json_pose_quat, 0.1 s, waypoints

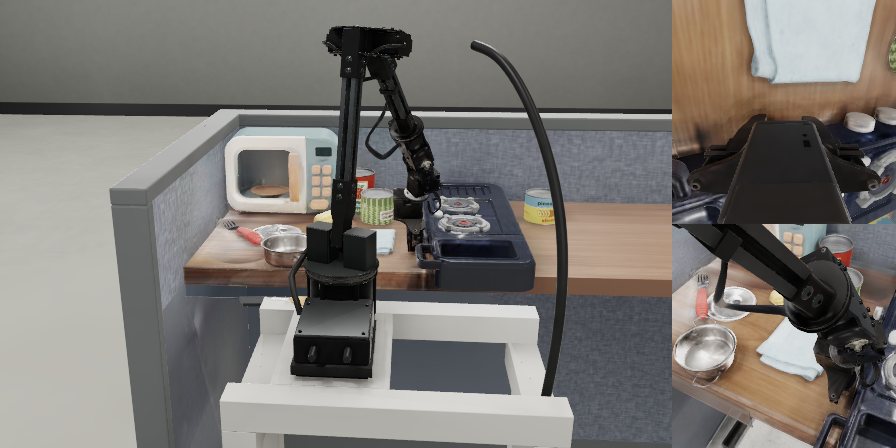R 282 -100 26, 37 1 -93, 93 3 37, 29. Camera -938 -78 473, 94 9 -33, 9 -100 -1
{"arm": {"position": [0.282, -0.100, 0.026], "rotation": [0.132, 0.685, 0.704, 0.133], "gripper": 0.029}}

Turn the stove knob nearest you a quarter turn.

{"arm": {"position": [0.280, -0.100, 0.025], "rotation": [0.139, 0.690, 0.697, 0.137], "gripper": 0.050}}
